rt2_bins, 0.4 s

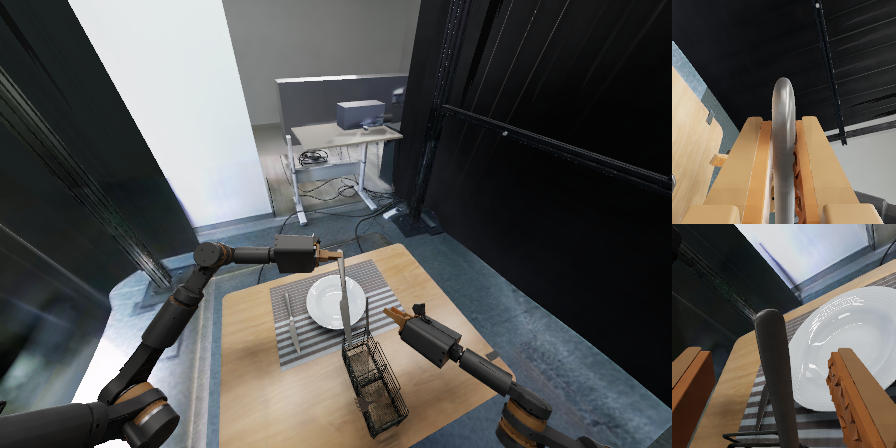R 431 -144 210, 69 70 -19, 44 -62 -65, 36. L 523 -2 319, 7 -99 -9, -30 -11 95, 6. Base. Camera 145 -1 741, 77 0 -64, 0 -100 0

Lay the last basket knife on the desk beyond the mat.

0 128 138 117 129 110 133 129 128 128 128 128 128 128 255 128 128 128
